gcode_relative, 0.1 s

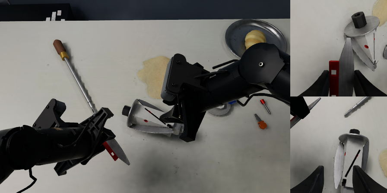R 300 -29 171, 11 58 -81, 97 -23 -3, 34. L 250 109 124, 34 -45 -83, 53 -63 56, 30. Camera 66 22 640, 49 -1 -87, -1 -100 0

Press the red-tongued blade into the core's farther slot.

T1 G91 G1 X-5.2 Y5.8 Z-0.8 A1.8 B4.4 C-3.3 S34.0
T2 G91 G1 X0.5 Y0.5 Z-0.7 A0.0 B0.2 C0.2 S0.0
